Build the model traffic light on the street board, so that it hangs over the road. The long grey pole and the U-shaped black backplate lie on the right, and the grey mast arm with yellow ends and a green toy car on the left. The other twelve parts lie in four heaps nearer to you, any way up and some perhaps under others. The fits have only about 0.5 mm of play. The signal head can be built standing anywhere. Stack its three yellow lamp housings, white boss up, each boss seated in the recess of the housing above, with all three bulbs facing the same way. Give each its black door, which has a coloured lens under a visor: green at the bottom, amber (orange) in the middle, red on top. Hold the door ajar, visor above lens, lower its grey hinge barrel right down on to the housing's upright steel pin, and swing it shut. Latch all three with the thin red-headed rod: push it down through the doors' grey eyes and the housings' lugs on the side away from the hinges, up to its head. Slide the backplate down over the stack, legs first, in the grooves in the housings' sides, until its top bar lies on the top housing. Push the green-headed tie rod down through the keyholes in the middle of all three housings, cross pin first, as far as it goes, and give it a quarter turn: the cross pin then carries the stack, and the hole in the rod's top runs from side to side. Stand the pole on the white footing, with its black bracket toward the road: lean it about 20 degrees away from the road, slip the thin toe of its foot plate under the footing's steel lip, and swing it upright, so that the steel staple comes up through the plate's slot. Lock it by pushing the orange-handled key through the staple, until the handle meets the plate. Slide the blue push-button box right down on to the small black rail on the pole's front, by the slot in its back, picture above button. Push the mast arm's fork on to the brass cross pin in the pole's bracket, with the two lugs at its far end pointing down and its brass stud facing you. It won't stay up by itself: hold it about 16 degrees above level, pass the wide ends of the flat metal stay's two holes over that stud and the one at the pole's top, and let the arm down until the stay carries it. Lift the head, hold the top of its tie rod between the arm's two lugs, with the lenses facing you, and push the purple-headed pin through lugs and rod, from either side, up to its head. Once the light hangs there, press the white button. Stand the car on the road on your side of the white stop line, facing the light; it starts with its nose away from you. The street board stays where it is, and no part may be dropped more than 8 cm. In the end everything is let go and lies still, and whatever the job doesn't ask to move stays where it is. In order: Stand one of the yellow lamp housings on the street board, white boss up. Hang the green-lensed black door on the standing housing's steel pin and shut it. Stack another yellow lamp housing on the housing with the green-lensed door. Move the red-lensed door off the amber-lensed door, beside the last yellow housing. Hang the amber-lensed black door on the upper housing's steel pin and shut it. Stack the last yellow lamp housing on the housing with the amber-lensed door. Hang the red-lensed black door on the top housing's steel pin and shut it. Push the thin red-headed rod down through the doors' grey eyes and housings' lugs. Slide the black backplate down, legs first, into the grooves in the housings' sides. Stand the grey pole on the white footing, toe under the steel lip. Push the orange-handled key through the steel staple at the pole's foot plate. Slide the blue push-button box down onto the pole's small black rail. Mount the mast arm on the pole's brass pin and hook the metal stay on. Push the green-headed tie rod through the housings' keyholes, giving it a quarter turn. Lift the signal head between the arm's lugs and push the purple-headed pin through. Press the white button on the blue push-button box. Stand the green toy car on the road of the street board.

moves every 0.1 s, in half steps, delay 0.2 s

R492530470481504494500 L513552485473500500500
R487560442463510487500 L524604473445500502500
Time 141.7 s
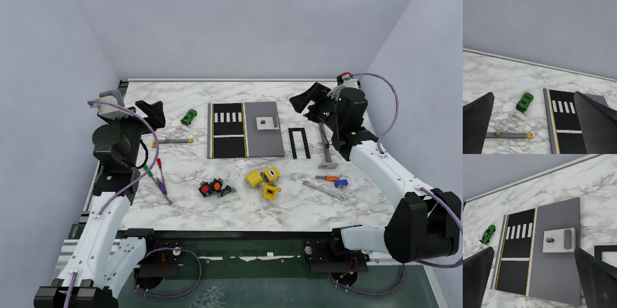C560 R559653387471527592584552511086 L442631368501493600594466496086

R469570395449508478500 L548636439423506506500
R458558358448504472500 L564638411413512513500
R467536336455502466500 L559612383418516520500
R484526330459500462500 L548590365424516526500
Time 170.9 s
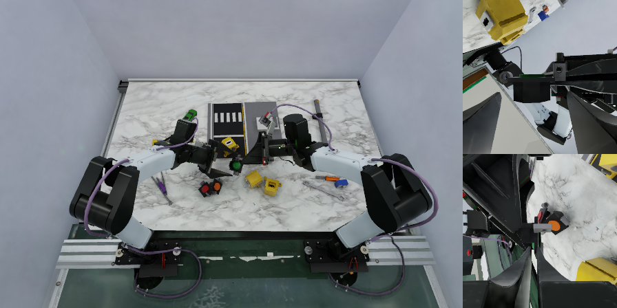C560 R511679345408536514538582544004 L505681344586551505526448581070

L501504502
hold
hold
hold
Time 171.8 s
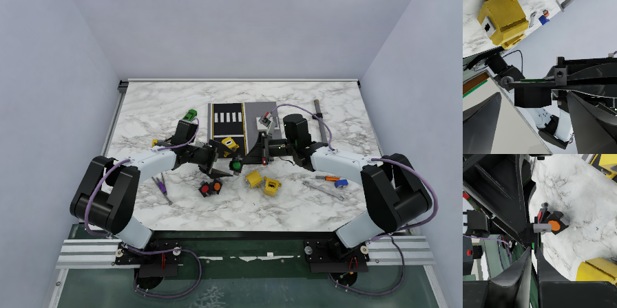C560 R512679345408536514538582544004 L505682344585552506526447581059

L500498500500500500463
L500498500500500500463
L500498500500500500463
hold
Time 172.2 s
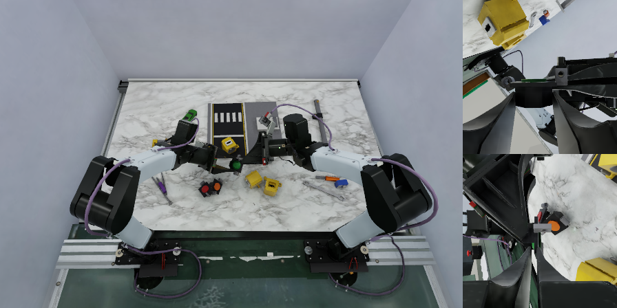C560 R512679345408536514538582544004 L505682344585552506526447581038

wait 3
R501500502500500500514
R501502502500500500514
R501502502500500500513
R501504497
R520500495
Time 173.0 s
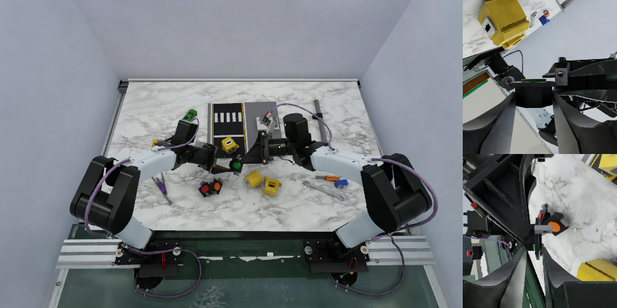C560 R511678345408535514538581544016 L505682344585552506526447581038

R536492491
R555486489
R566476479
R564494476525502483540 L489520505519502522490
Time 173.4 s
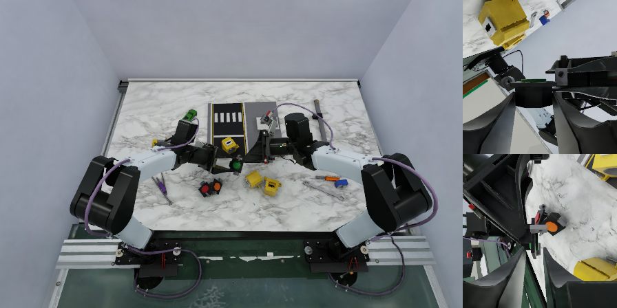C560 R514678347408536516540582542017 L505682344585552506526447581038

R557518470548504466540 L477542513539506543490
R550532460571510450540 L471546523562512563490
R550542456587516440530 L469538533578518573490
R546536458593522439526 L470522539586522576490
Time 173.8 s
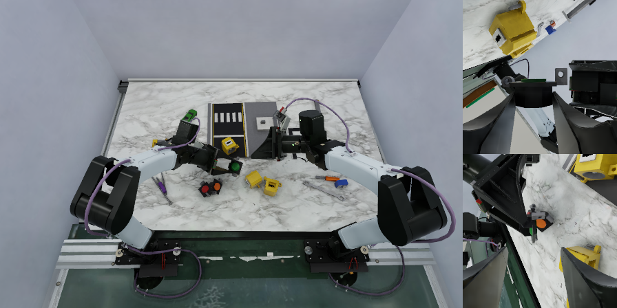C560 R523675347413540528549568554060 L504687344577563510535445575038

R545524469597528444513 L470512543588524575490
R538510482597534453500 L470508548586524576490
R532500489596540460500 L469504551584522577490
R522486494591544471500 L470498552583522580490
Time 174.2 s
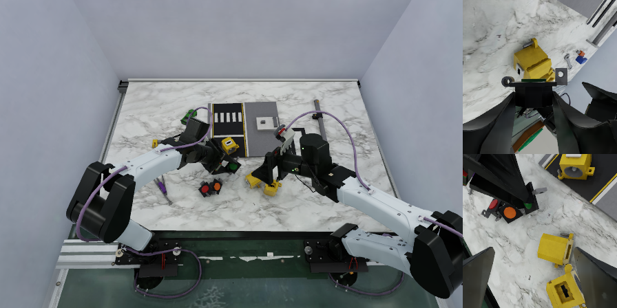C560 R525678336426542552564525573085 L503689347556578529563438546038

R516474497587548482500 L471492554583520580490
R509476496579548488500 L473482558581520581490
R505480491571548495500 L473476560582518578490
R499498489558544492500 L483470562581516574490
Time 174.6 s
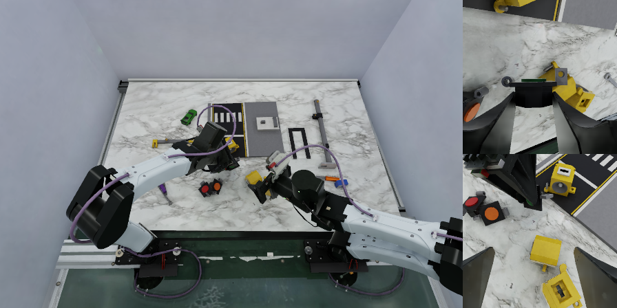C560 R522678330435525572571486569085 L502692349533581548588455515038

R500506487549542492500 L493472559579516571490
R502506495542540491500 L507496556563514561490
R502508495538538491500 L520520555550514552490
R495510498532538489500 L506526564529504533490
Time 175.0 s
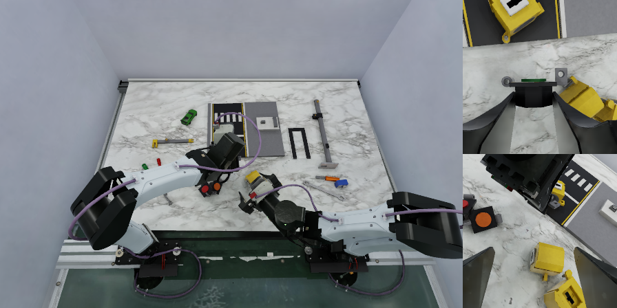C560 R515684326446512583575462555085 L504690352517570570598485491038

R481508498530536488500 L496516569516498514490
R462510499522526491500 L494488561512494501490
R456520497515518490500 L497474553513492496490
R477512498510510493500 L502478537511494495490
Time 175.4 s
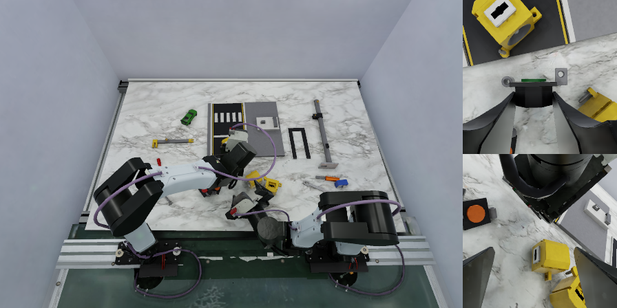C560 R510690325458505591575446538085 L504698357510568573599500486038

R494502496505506496500 L503486525510498497490
R509496496 L502488523508498498490
R512494497 L502488523508496498490
R509494496 L501490520506496499490
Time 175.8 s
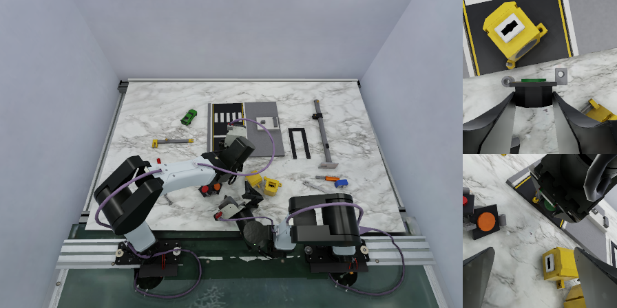C560 R506693325461503592575443534085 L504696358510566574599499487038

R509494496 L497492517506496499490
R509496496 L495496512
R507496497 L495498507
R505496497 L495500503
